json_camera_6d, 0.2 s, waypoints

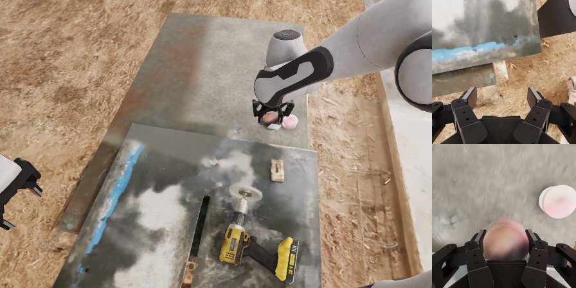R 189 -84 983, 2 61 79, 100 1 -3, 53. L -410 135 594, 0 60 80, -38 74 -56, 70. Camera 782, 0 -60 -80
{"right": {"position": [0.189, -0.084, 0.983], "rotation": [0.020, -0.795, 0.607, 1.000, 0.005, -0.027], "gripper": 0.053}, "left": {"position": [-0.410, 0.135, 0.594], "rotation": [0.925, 0.304, -0.228, -0.380, 0.739, -0.556], "gripper": 0.070}}

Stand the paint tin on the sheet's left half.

{"right": {"position": [0.188, -0.085, 0.975], "rotation": [0.031, -0.798, 0.602, 1.000, 0.024, -0.019], "gripper": 0.013}, "left": {"position": [-0.410, 0.135, 0.594], "rotation": [0.924, 0.306, -0.230, -0.383, 0.738, -0.555], "gripper": 0.070}}
